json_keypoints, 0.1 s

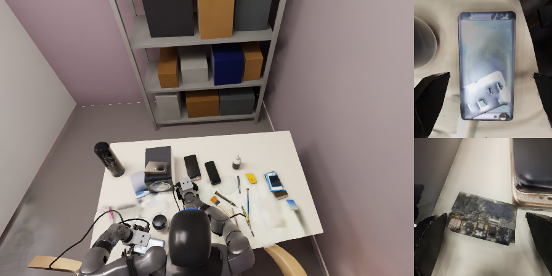R 387 65 10, 78 22 -59, 26 -96 -1, 73. L 112 242 72, -12 -35 -93, -96 28 2, 77. Camera -107 -44 1135, 57 -1 -82, -6 -100 -3
{"right": {"points": [293.9, 38.8, 81.0, 374.8, 109.6, 10.5, 399.1, 20.3, 9.5]}, "left": {"points": [126.4, 284.4, 183.1, 65.0, 255.6, 72.7, 158.7, 228.6, 70.8]}}

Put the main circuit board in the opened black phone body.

{"right": {"points": [291.9, 36.4, 79.0, 372.8, 105.7, 6.8, 396.7, 15.9, 7.2]}, "left": {"points": [126.3, 284.4, 183.1, 64.6, 255.8, 72.7, 159.0, 228.4, 70.8]}}
